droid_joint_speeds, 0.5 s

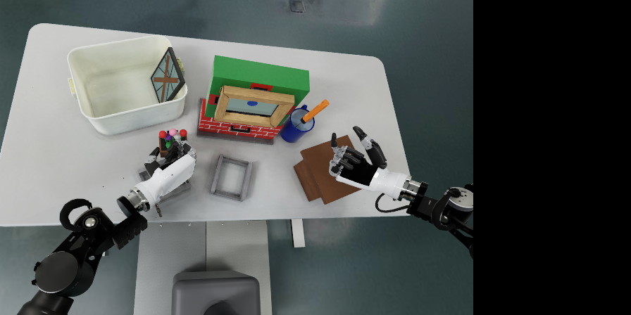R joints 57 -63 9 99 87 -8 -15, 448 -184 224, 95 26 19, 9 35 -93, 49, tips -67 114 177, -73 181 191, -67 123 143, -86 121 132, -107 126 124. L joints -6 24 -64 -93 -135 25 -7, 429 192 83, 78 11 -62, 15 -99 1, 65, tips 30 98 190, 31 195 198, 40 128 150, 61 130 141, 82 136 135. Camera 195 170 748, 31 -19 -93, 0 -98 20

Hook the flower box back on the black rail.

[0.00, 0.00, 0.00, 0.00, 0.00, 0.00, 0.00, 0.43, 0.000, 0.000, 0.000, 0.000, 0.000, 0.000, 0.000, 0.000, 0.000, 0.000, 0.000, 0.000, 0.000, 0.000, 0.000, -0.12, -0.29, 0.08, -0.01, 0.12, -0.03, -0.22, 0.77, 0.000, 0.000, 0.000, 0.000, 0.000, 0.000, 0.000, 0.000, 0.000, 0.000, 0.000, 0.000, 0.000, 0.000, 0.000]
